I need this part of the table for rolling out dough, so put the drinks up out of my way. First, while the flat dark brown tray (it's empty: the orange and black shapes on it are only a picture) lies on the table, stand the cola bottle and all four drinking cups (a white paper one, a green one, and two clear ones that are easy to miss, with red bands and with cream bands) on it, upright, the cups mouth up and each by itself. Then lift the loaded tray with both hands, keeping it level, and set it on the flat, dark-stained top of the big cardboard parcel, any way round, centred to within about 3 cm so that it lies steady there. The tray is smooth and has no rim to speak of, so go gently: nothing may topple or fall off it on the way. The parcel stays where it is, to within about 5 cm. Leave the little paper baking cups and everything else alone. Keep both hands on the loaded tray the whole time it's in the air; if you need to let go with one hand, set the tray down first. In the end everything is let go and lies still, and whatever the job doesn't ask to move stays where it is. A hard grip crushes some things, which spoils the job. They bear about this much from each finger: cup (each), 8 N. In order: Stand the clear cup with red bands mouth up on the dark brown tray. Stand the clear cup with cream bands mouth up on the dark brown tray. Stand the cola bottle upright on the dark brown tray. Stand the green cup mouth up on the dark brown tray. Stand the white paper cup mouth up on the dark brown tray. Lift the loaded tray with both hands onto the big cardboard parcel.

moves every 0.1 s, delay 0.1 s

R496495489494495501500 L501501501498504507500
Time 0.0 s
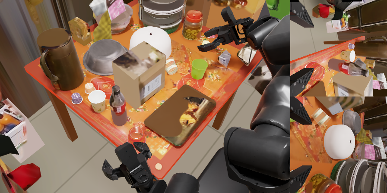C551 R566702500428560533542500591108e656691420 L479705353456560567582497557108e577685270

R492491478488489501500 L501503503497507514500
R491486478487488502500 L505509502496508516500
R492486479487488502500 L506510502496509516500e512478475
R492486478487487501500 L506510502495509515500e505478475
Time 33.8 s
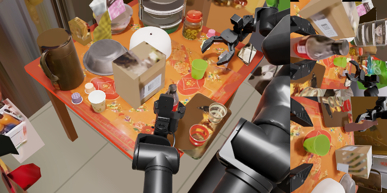C551 R576710477429550450443500582100e678630466 L529701405517547587598503479064e517655264

L533495499501506500490
L532493499501506500490
L536492499500507500490
L530491500500506500490
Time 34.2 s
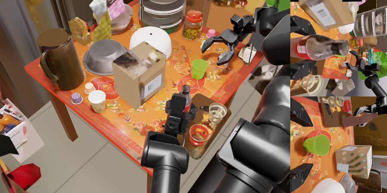C551 R576710477429550450443500582100e678630466 L542700404524547585596503471064e518657265

L528489500500507499490
L527489499499507499490
L523489500499506499490
L518495501499505499490
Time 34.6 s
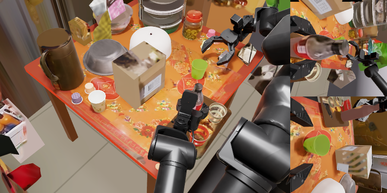C551 R576710477429550450443500582100e678630466 L553698403532549581593502463064e518659267

L516500501499505499490
L511501500500503500490
L505503501
L503506501
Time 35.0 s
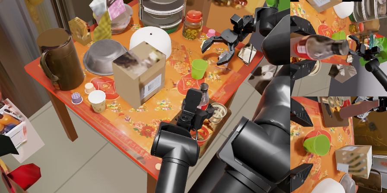C551 R576710477429550450443500582100e678630466 L558699403536550579591501458064e518662269

L503507501
L503505500
L502504500
L502504501
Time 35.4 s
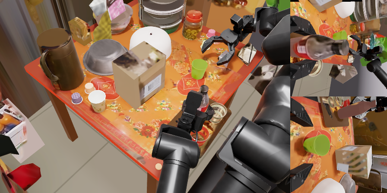C551 R576710477429550450443500582100e678630466 L558702403535550579591501459064e519663269

L502505501
L503504501
L502501500
L502498500
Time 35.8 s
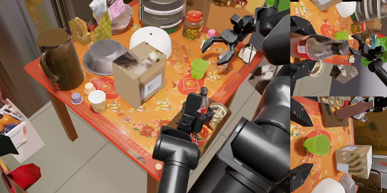C551 R576710477429550450443500582100e678630466 L558704403535550579591501459064e519664269

L501498501
L501498501
L501497501
L501498500
L501498500
hold
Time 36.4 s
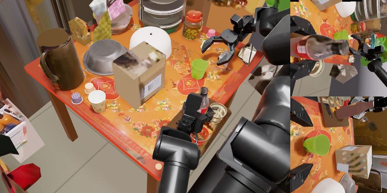C551 R576710477429550450443500582100e678630466 L559704403536550579591501458064e519664269

hold
hold
hold
L500500500500501500517
L500500500500501500517
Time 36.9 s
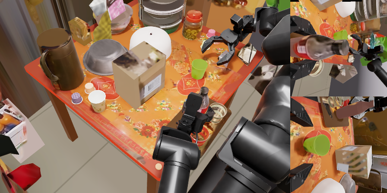C551 R576710477429550450443500582100e678630466 L559704403536550579591501458065e519664269

L498501501500500500514
L498502500499500500507
L499502500
hold
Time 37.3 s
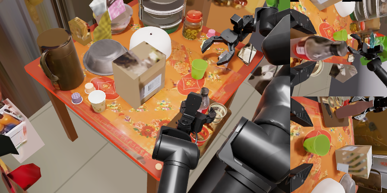C551 R576710477429550450443500582100e678630466 L559703403537549579591501458079e519663269

hold
hold
R494505495 L495491489
R487510491 L490482479
R488509490 L490484483
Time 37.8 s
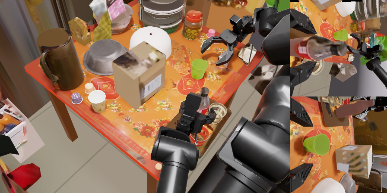C551 R574711476429550451443499582100e677630467 L558701400537550578590500457080e518659267

R488510489499499499495 L490486484
R485513488500500499495 L487482481
R481514485500500500495 L478486485500499502500
R482514485500500500495 L474492491
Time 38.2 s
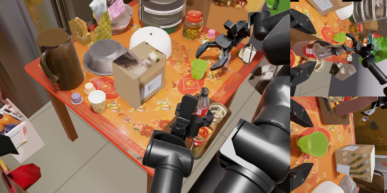C551 R568716472429550451443499582097e674633468 L552694393537549579590500457080e514643261

R490510490499500500495 L467500499499497501508
R498504495499499500495 L463504505499496501508
R501502499500500500495 L472503506499496501506
R501501499500500500495 L471503507498495501500
